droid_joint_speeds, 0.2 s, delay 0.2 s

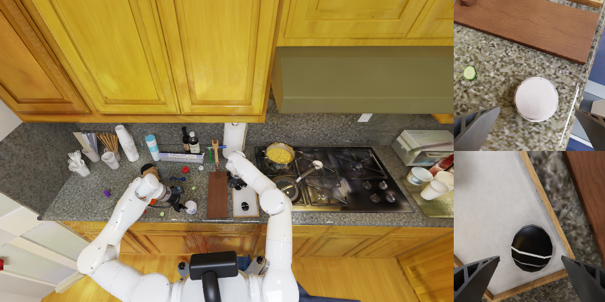R joints 17 -79 -34 -50 14 -28 71, 593 -144 46, 16 -10 -98, 53 85 0, 64. L joints 17 -27 -27 -95 -20 47 -78, 461 182 97, 13 -45 -88, -96 -29 1, 77. Camera -87 -37 1111, 67 -4 -74, -6 -100 -1

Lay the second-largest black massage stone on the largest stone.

[0.47, 0.74, -0.03, -1.35, -0.55, -0.41, -0.38, 0.18, 0.00, 0.00, 0.00, 0.00, 0.00, 0.00, 0.00, 0.00]
